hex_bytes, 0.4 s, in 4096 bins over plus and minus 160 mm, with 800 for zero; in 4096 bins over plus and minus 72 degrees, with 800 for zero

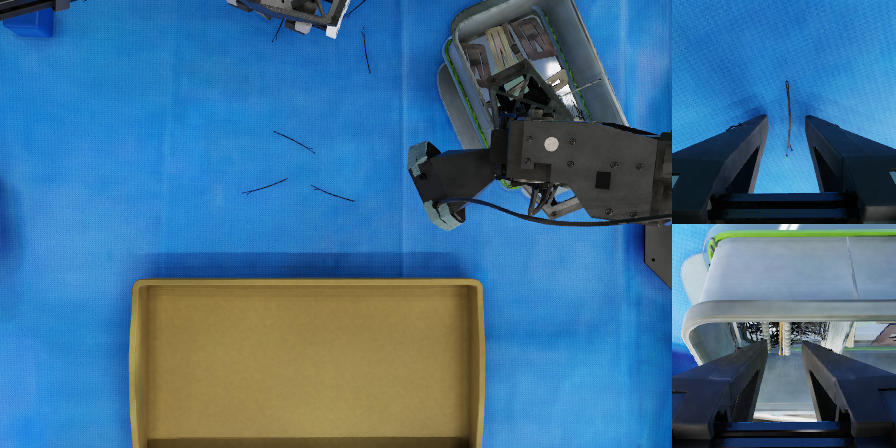R 241 639 94, 38 91 17, -42 0 91, 17. L -50 688 243, 0 100 0, 93 0 -37, 22. Camera 699, 2 100 0, 100 -2 0

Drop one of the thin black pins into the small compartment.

800800800800800800ADC8067FE7FC7FC8057F9FFF
